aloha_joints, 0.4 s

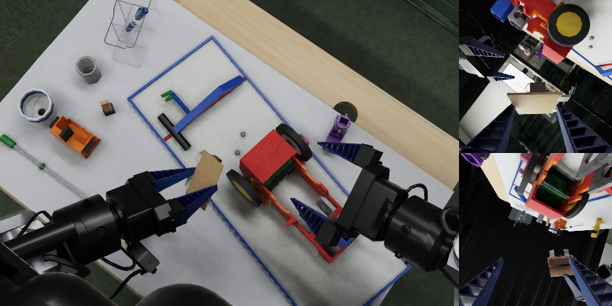R joints -43 -32 40 -62 -117 59 -29, 395 23 195, 4 88 -47, -91 -16 -38, 97. L joints 34 36 -23 -123 13 -4 -131, 283 152 205, 83 -44 -35, 15 78 -61, 59. Camera 146 -2 1197, 19 14 -97, 59 -81 0
[0.599, 0.634, -0.401, -2.150, 0.219, -0.067, -2.286, 0.57, -0.755, -0.552, 0.691, -1.079, -2.039, 1.029, -0.500, 0.94]

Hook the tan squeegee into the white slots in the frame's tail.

[0.433, 0.667, -0.542, -2.022, 0.215, -0.349, -2.330, 0.18, -0.779, -0.456, 0.568, -0.810, -2.196, 1.325, -0.879, 0.94]
